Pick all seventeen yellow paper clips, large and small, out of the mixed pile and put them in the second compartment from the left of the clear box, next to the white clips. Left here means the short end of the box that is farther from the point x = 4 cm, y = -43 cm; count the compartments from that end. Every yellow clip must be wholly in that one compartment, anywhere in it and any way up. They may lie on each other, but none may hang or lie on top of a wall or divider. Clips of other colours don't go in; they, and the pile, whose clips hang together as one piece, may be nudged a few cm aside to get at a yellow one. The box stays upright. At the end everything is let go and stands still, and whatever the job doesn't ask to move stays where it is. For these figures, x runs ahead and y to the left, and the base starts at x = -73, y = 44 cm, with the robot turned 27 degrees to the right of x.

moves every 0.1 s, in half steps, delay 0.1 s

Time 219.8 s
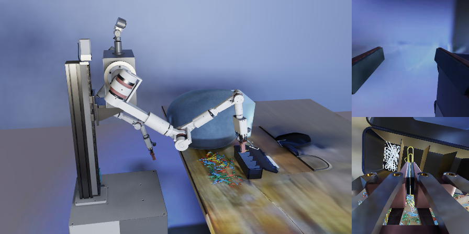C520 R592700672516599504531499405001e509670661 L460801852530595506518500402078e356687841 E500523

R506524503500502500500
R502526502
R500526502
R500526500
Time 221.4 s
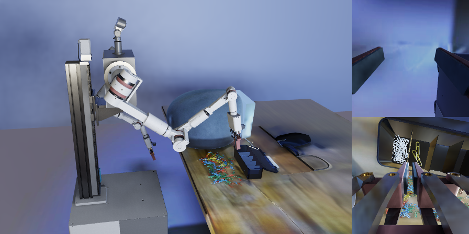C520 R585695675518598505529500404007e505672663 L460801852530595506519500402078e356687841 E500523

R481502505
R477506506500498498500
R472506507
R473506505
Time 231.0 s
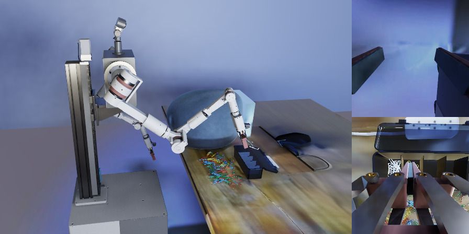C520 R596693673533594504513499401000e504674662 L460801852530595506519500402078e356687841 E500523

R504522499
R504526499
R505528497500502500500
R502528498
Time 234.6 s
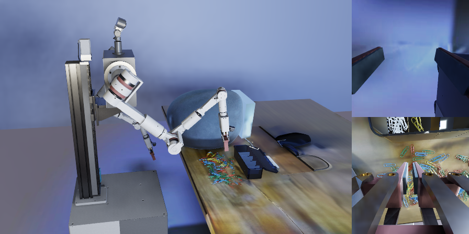C520 R569699676512599498505497400008e498678666 L460801852530595506519500402078e356687841 E500523

R483506503499500504500
R479510504499502506500
R477512506499502506500
R475512506499502506500
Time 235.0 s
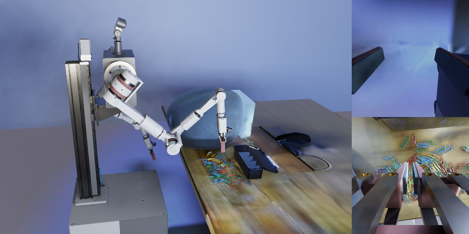C520 R565701677508600497504496400008e496679667 L460801852530595506519500402078e356687841 E500523

R475512504499502506500
R477510504499502506500
R487506502
R489506502499502506500
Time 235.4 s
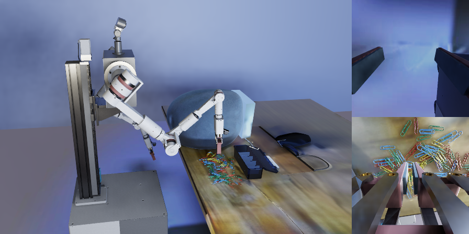C520 R560704678504600496502496400008e494680668 L460801852530595506519500402078e356687841 E500523

R485508503499502508500
R485506505499502508500
R485506503499502508500e503498492
R487506502499502506500e504500491
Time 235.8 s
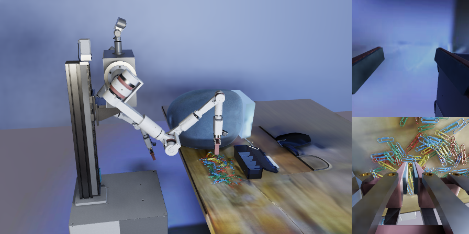C520 R557705679499600495501495400008e494680668 L460801852530595506519500402078e356687841 E500523

R492504501
R491504502499502506500
R489504502498502510500
R492504501499502508500
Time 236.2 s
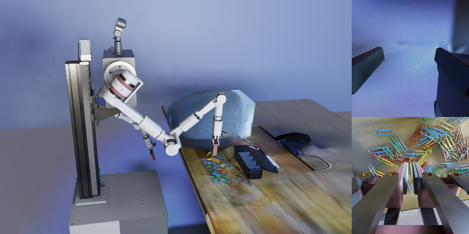C520 R555706679495600494500494400008e494680668 L460801852530595506519500402078e356687841 E500523

R494502501499502506500
R491502502499502506500
R494502501
R496504501499502506500
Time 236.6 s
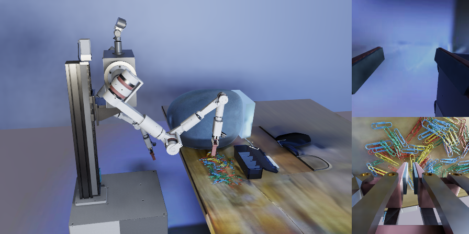C520 R553707679489599493499493400008e495679668 L460801852530595506519500402078e356687841 E500523

R494504501498504510500
R496504501498504510500
R496504501498504510500
R496504501
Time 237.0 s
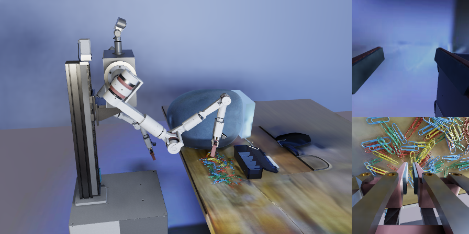C520 R552709679482598492497491400008e497678669 L460801852530595506519500402078e356687841 E500523

R500506502
R500508500498502500500
R498506500
R498504502
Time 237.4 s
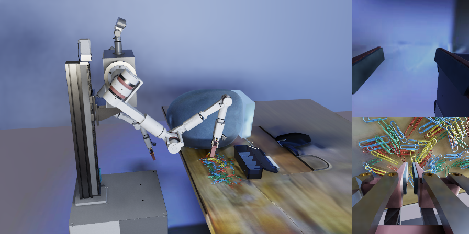C520 R551710679481598492495491401008e497678669 L460801852530595506519500402078e356687841 E500523

hold
hold
hold
hold
R508488491500516500492
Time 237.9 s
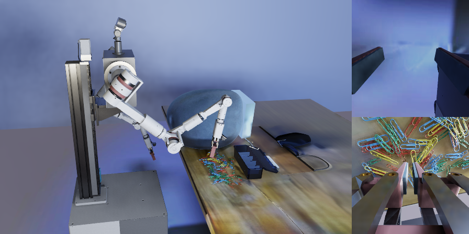C520 R551710680481598492495490401008e496678669 L460801852530595506519500402078e356687841 E500523

R514478480500528498492
R513486484502522498505
R508496491502514500507
R505498493500512500507
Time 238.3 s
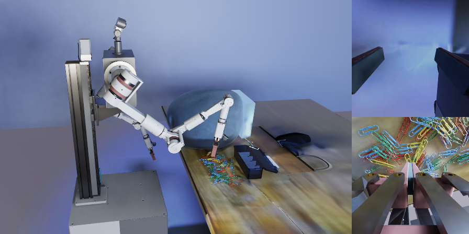C520 R553708677480598495481491402000e498677669 L460801852530595506519500402078e356687841 E500523

R505498493500510500505
R505498493500510500500
R503500492500512498500
R503502494500514498500
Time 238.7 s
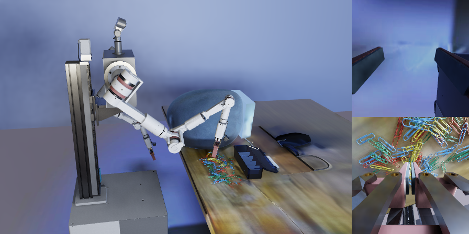C520 R554708676480598497472491405003e499676669 L460801852530595506519500402078e356687841 E500523

R505502495500516500500
R503500496500512500500
R500504498
R500506500
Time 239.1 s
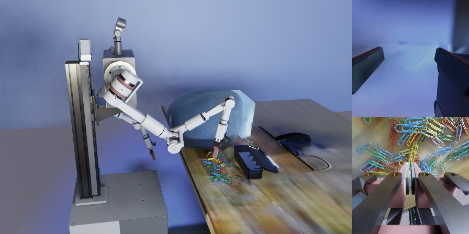C520 R555708674480598498463491408003e499676669 L460801852530595506519500402078e356687841 E500523

R500506500500502502500
R500506500
Re502502490
Re502502490
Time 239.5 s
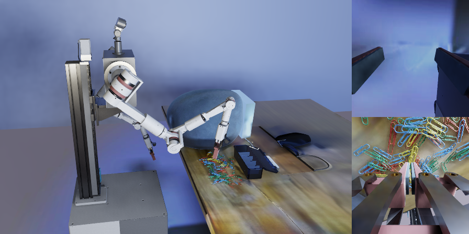C520 R555710674480598498462491408003e498676669 L460801852530595506519500402078e356687841 E500523

hold
hold
hold
R498502500500502500500
R496506499
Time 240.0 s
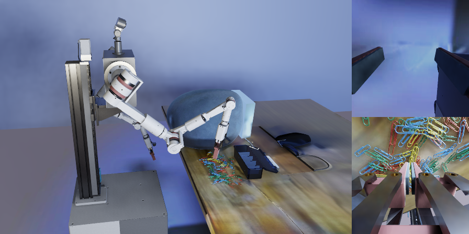C520 R555710674480598499461491408003e499676669 L460801852530595506519500402078e356687841 E500523

R498508502500502498500
R498506502500504498500
R496506499
hold
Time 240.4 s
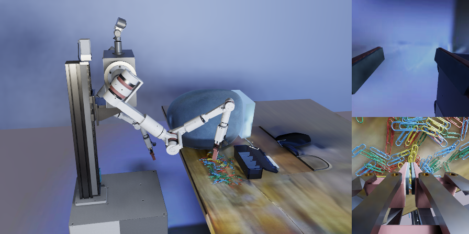C520 R554712674480598499459491409003e497678669 L460801852530595506519500402078e356687841 E500523

hold
hold
hold
R500498500500500500496
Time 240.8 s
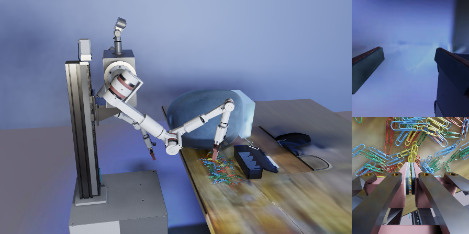C520 R554712674480598499459491409003e497678669 L460801852530595506519500402078e356687841 E500523

hold
hold
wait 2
R500478500
R500458500
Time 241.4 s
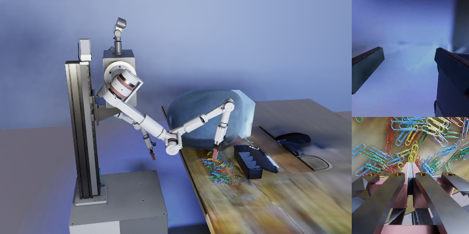C520 R554711674480598499459491409000e497678669 L460801852530595506519500402078e356687841 E500523

R504472501
R504492501
hold
hold
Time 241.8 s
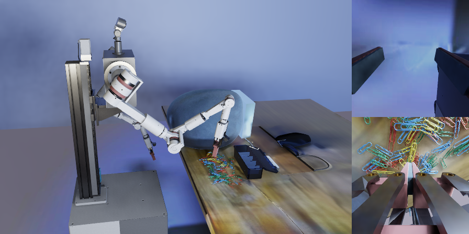C520 R554707675480598500459491409000e499676669 L460801852530595506519500402078e356687841 E500523

R510496500500496498500
R523492498500492498500
R527488499501490496500
R527488499501490496500
R525490496500490498500
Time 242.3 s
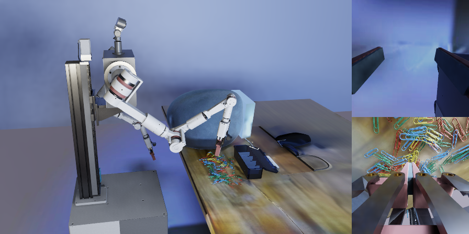C520 R558706674482598499464492407000e501674668 L460801852530595506519500402078e356687841 E500523

R527488497501490496500
R523490498501492496500
R545472496503482494500
R572454495504470491500
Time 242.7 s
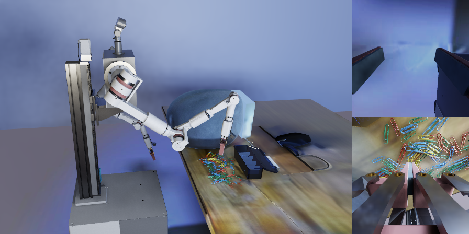C520 R563704674485599498470493405000e504672667 L460801852530595506519500402078e356687841 E500523

R580446494502468488500
R578446494504468489500
R546468494503484494500
R511490498
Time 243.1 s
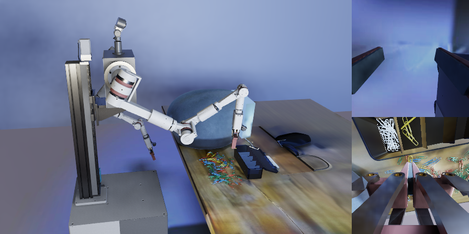C520 R579694673493600499494498400000e514662664 L460801852530595506519500402078e356687841 E500523

hold
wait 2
R513502498500494498500
R523506496501490496500
R525506496501488496500
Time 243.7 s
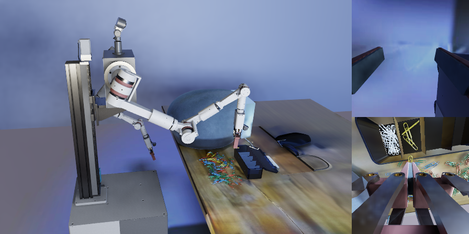C520 R582694672494600499497499400000e516661663 L460801852530595506519500402078e356687841 E500523

R527506499501488496500
R525506498501490496500
R523506496501490496500
R515514497500494498500
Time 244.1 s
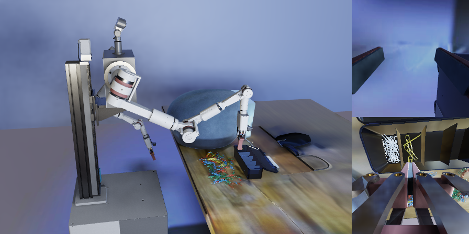C520 R588695672497600499506499400000e517660662 L460801852530595506519500402078e356687841 E500523

R508522499500496500500
R506526501
R504526499500498498500
R504526499
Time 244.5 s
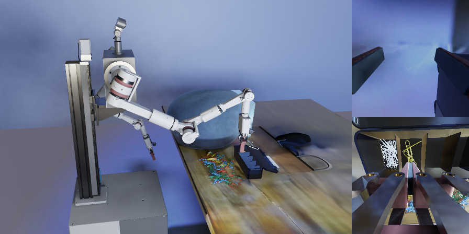C520 R590700672499600499509499400000e517660661 L460801852530595506519500402078e356687841 E500523

R506526499502498500500
R504516499
R500518498
R500526500
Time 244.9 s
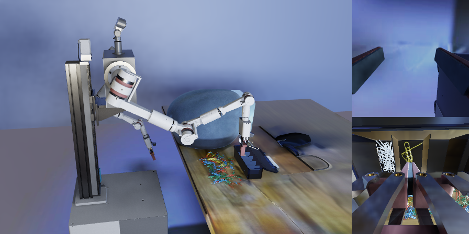C520 R591705671499600500510500401000e515662660 L460801852530595506519500402078e356687841 E500523

R498526500
R498512500500498500516
R500500502500498500516
R502470500500500500513
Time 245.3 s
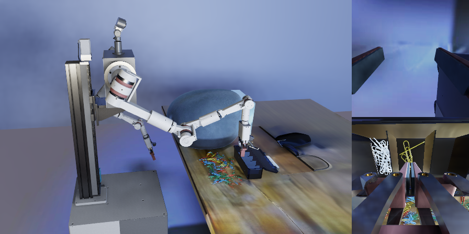C520 R591709671499600500511500401002e514664660 L460801852530595506519500402078e356687841 E500523

R500442500
R502432500500500498493
R502434500500500498493
R490462500500504500500
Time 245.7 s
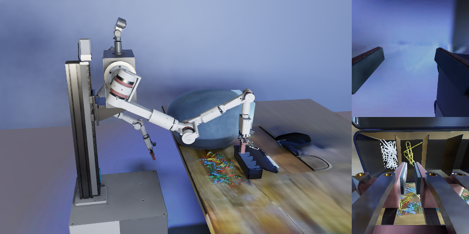C520 R591698672499600501511501401010e517660661 L460801852530595506519500402078e356687841 E500523

R477486502500510502500
R473496501499512504500
R473496501499510504500
R479496502502508502500
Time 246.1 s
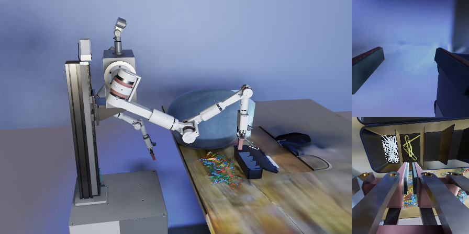C520 R586694671497600500504500400006e517660661 L460801852530595506519500402078e356687841 E500523

R479498502502508502500
R475500502500510502500
R473500501500510502500
R473498501502510502500
